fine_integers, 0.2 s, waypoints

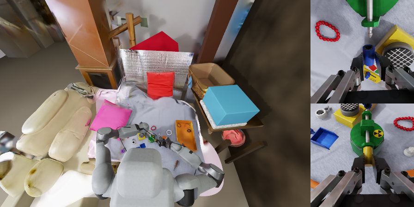R 467 -56 70, 44 58 -68, 79 -61 -1, 16. L 569 74 70, 36 6 -93, -77 59 -26, 20. Camera -60 -49 1330, 65 2 -76, 5 -100 2
46732,-5552,6977,-23258,-11447,-10040,1570,56896,7438,7041,-12773,24775,-1628,1971

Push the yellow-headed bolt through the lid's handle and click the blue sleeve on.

46747,-5519,6896,-23268,-11498,-10033,0,56647,7222,7109,-12786,24776,-1610,0
